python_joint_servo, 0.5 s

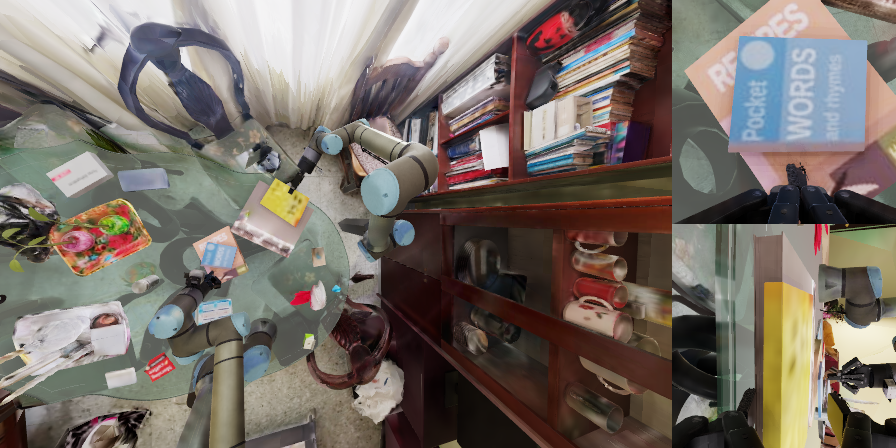R joints 88 -54 106 -80 -36 -66, 457 -133 41, -36 89 -27, -10 25 96, 59. L joints 73 -99 143 -143 -94 -155, 371 361 64, 11 -13 -98, -77 -64 0, 0. Camera 367 -52 996, -17 -16 -97, -59 -77 23
right.servo_j([1.538, -0.949, 1.844, -1.399, -0.626, -1.143])
right.gripper.move(0.059)
left.servo_j([1.276, -1.727, 2.489, -2.498, -1.643, -2.698])
left.gripper.move(0.000)

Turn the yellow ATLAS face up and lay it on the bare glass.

right.servo_j([1.549, -0.955, 1.853, -1.411, -0.618, -1.134])
